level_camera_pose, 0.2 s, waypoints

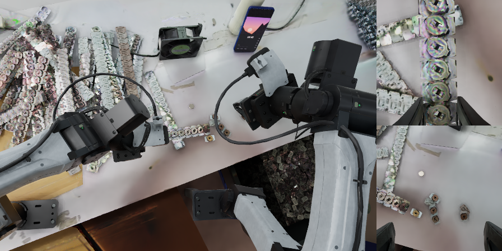R 222 518 179, -27 89 37, 80 -1 61, 77. L -16 671 104, 42 90 11, 18 4 -98, 30. Camera 756, 15 97 21, 99 -16 0
R555629295473589537580499561077 L496668276542590511518504402030

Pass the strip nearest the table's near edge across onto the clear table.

R551633293461587529560500580076 L498662280544590505507502400000
